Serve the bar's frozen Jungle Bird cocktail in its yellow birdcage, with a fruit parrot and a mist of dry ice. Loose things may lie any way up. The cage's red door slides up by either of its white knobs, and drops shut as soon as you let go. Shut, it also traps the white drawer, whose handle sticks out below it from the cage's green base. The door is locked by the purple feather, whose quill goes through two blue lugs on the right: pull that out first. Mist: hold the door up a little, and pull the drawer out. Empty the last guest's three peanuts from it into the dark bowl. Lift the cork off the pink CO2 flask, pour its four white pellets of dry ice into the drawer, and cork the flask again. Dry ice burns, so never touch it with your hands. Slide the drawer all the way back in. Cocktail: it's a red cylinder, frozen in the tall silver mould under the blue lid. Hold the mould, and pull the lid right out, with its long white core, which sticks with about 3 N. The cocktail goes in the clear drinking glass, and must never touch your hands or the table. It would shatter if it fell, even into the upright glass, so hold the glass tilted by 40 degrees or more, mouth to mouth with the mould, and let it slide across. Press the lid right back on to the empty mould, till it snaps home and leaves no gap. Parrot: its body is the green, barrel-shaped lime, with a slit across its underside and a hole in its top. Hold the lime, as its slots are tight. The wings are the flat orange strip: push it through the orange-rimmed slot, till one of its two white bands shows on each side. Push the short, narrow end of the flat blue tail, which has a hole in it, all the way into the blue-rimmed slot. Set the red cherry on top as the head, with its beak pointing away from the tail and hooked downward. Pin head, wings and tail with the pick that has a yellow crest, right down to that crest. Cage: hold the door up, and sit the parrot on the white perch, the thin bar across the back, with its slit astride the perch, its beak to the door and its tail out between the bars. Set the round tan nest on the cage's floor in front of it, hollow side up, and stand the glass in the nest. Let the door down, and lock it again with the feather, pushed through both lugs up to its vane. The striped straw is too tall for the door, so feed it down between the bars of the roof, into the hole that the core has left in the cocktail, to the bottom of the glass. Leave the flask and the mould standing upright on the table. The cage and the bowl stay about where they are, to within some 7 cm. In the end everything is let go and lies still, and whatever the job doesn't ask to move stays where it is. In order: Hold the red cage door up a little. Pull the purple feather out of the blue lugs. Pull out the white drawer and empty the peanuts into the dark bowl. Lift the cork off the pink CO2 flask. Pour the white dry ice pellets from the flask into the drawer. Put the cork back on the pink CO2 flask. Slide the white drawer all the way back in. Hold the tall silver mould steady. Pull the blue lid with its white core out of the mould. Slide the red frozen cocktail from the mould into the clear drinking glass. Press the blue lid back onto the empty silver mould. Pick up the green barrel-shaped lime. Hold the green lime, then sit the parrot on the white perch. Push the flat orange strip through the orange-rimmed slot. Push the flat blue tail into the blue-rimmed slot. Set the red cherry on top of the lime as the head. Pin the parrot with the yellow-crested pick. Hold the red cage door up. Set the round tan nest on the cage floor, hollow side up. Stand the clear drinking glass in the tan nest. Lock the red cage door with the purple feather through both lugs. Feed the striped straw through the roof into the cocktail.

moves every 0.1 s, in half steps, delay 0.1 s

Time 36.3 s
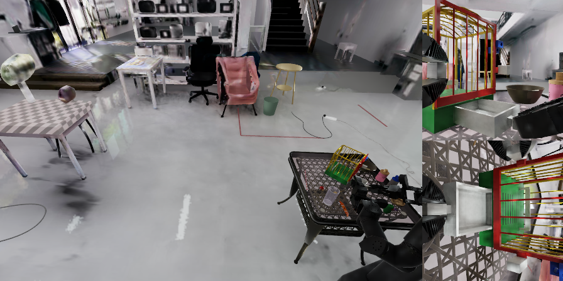C537 R764764469445548568578500563016e873711392 L735743473535500594500600500022e684716339

R493506508501500503490
R493504508503500503490
R496504505
R497502501500500500525
R500500500500500500525
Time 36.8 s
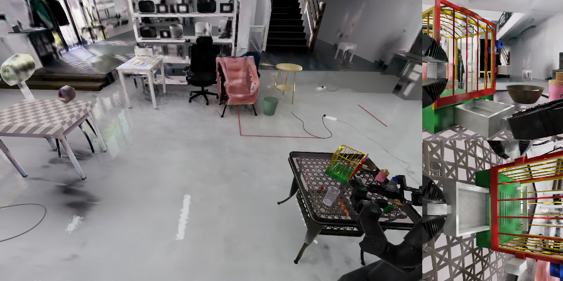C537 R763765470444546569578501563018e871712392 L735743473535500594500600500022e684716339

R500500500500500500521
R501500498500500500508
R501502498
hold
hold
